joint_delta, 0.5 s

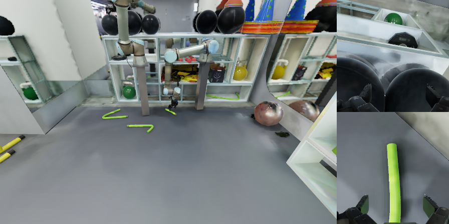R joints 175 11 76 -6 101 51, -44 22 42, 22 14 -97, 55 -84 0, 88. L joints 109 -115 106 -110 -100 18, 373 590 1046, 49 0 -87, 1 100 1, 88. Camera -1538 341 971, 83 -15 -54, -18 -98 -1

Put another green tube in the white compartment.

R501526469504499496469
